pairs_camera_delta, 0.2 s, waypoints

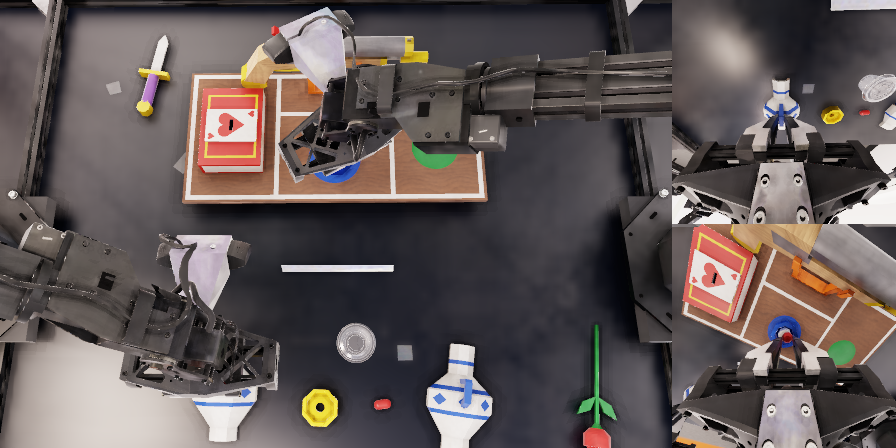R 5 -98 673, -11 6 99, 88 -45 12, 17. L -136 177 615, 1 44 90, 100 1 -1, 8. Camera 693, -1 -27 -96

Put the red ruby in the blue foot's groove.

R: position x=-4 y=-1 z=-6 rotation rx=+0.2 ry=-1.0 rz=+0.0 grip=-15 | L: position x=+0 y=+0 z=+0 rotation rx=-0.1 ry=+0.0 rz=+0.0 grip=-8
